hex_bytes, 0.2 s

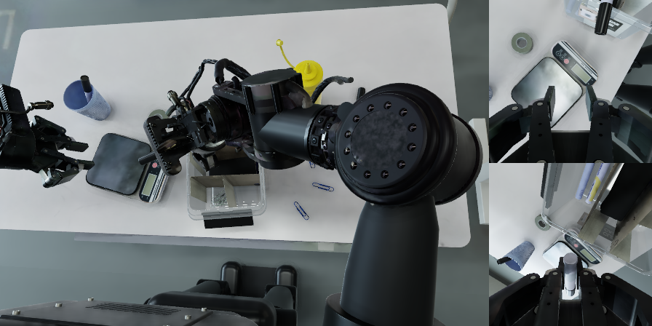R -215 642 220, -48 86 18, 34 37 -86, 16. L -418 621 192, 36 93 12, 44 -5 -90, 38. Camera 851, -16 95 25, 99 16 0

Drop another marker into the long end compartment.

9327FD7BF7C2806912FFF79E7007BD92883A8398E2
